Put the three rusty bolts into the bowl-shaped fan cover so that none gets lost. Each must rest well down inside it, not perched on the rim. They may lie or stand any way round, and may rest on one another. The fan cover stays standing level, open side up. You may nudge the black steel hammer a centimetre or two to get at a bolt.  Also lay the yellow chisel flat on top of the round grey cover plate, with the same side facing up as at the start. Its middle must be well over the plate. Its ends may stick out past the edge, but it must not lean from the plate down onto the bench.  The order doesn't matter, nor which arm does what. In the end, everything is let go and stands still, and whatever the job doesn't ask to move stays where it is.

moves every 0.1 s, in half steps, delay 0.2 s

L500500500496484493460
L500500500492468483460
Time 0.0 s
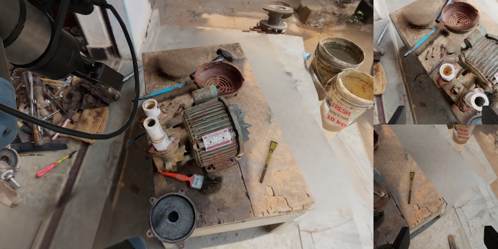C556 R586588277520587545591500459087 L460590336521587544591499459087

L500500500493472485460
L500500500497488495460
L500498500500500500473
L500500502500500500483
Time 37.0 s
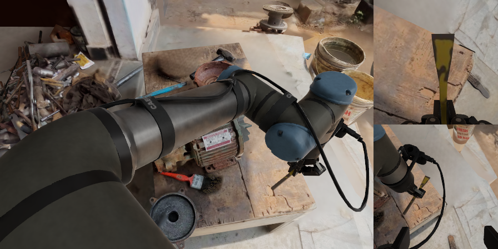C556 R586588277520587545591500459087 L578663316511599488556483419010

hold
L492498502
L464500506502498500490
L424502508502496502490
L383504509505492503490
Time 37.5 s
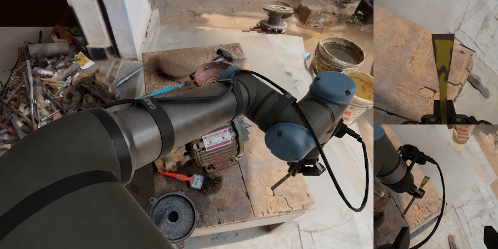C556 R586588277520587545591500459087 L577663316511599488557484419010

L351508502507490505490
L328516493508488507490
L313526478508488507490
L307536462508488508490
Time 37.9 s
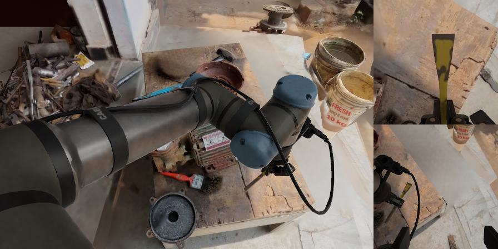C556 R586588277520587545591500459087 L555665317510599491561487422010

L310544447508486508490
L322552435506486509490
L339556427506488507490
L361556426506490507490
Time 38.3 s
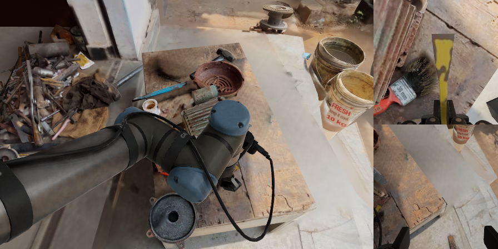C556 R586588277520587545591500459087 L520672309505600497568494427010

L387552433503490505490
L419542446503492505490
L451526466
L481510486
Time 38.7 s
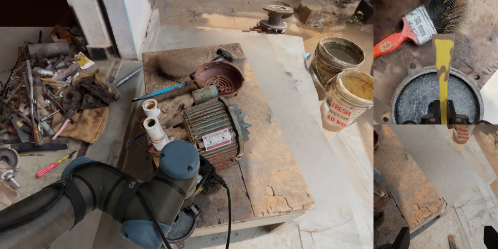C556 R586588277520587545591500459087 L496682296501600499573499431010

L496502499
hold
hold
hold
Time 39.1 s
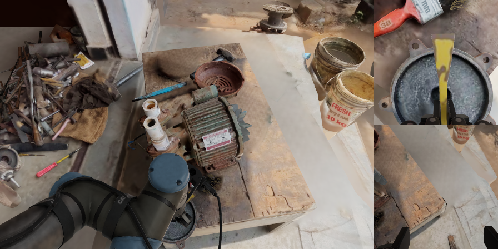C556 R586588277520587545591500459087 L491685293500600500573500432010

L498512500
L496524501
L496528499
L498518498
L498512498
L498508498500500500520
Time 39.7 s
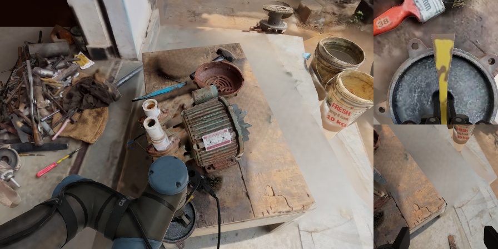C556 R586588277520587545591500459087 L491688293500600500573501432010

L500506498500500500520
L500504500500500500520
L500502500498500500512
L500484498
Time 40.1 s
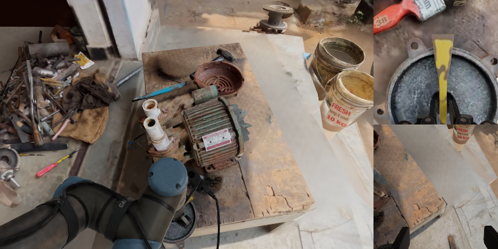C556 R586588277520587545591500459087 L491689293500600501573501432024

L500464498
L500428500
L500404500
L500388502502500500540
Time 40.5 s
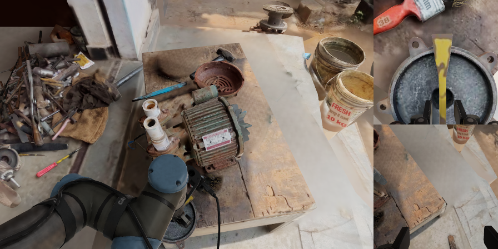C556 R586588277520587545591500459087 L491687293499600500573500432029

L502388500502500500540
L502390500500500500540
L500388500500500500540
L500430500500500500533
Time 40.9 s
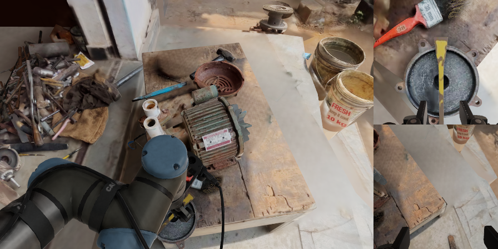C556 R586588277520587545591500459087 L491666293499600500573500432048

L500470500502500500521
L500502500500500500509
hold
hold
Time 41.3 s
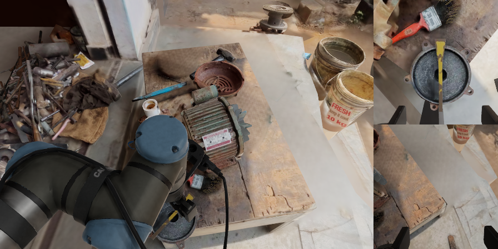C556 R586588277520587545591500459087 L491654293499600500573501432087

hold
hold
hold
hold
